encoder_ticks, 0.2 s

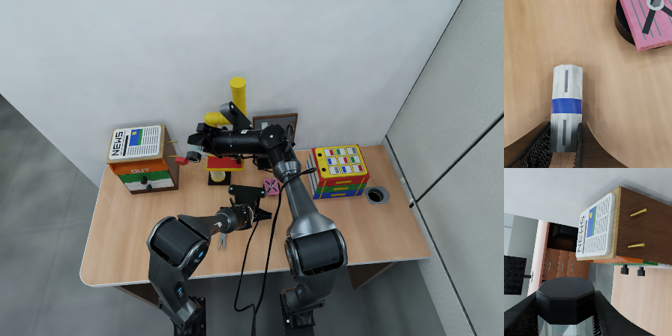R joints 7 89 -80 68 59 -7, 360 88 333, 36 86 -36, 12 -42 -90, 36. L joints -42 101 -42 55 17 -79, 305 -32 16, 48 -10 -87, -20 -98 1, 20. Camera -118 -34 916, 55 -2 -83, -7 -100 -2
2125,3064,1143,2824,2714,1965,36,1574,3197,1574,2669,2241,1147,20

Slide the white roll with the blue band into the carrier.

2125,3064,1143,2824,2714,1965,0,1574,3185,1567,2626,2253,1192,14
